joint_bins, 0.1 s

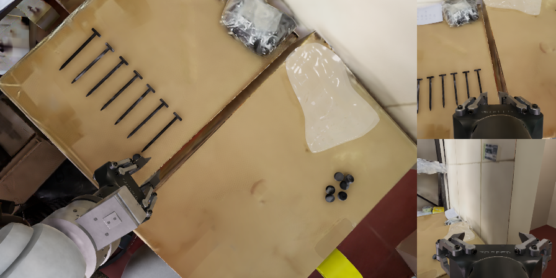R joints -104 59 70 135 42 -33 -22, 420 -334 205, 93 27 -25, 27 -96 0, 102. L joints 119 50 -55 -101 -101 24 16, 518 154 77, 25 -37 -89, -81 -58 1, 22. Camera 596 150 729, -5 -12 -99, 1 -99 12

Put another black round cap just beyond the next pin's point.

128 128 128 128 128 128 128 255 132 138 122 135 136 123 140 57
